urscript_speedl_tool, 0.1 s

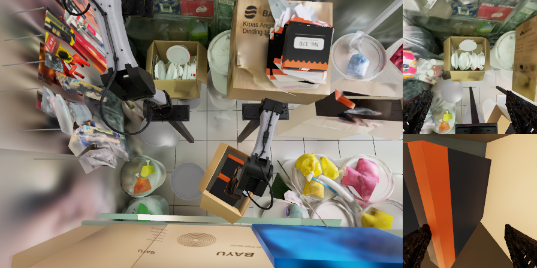R 92 1144 -114, -20 92 -33, -43 -38 -82, 94. L -261 540 537, 3 89 46, 100 -1 -4, 94. Camera 850, -7 98 18, 100 7 0

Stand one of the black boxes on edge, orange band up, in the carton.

speedl(in_tool([0.004, 0.002, 0.014, 0.17, 0.00, -0.02]), a=5) # right
rq_move(0) # right
speedl(in_tool([0.000, 0.000, 0.000, 0.00, 0.00, 0.00]), a=5) # left
rq_move(0) # left
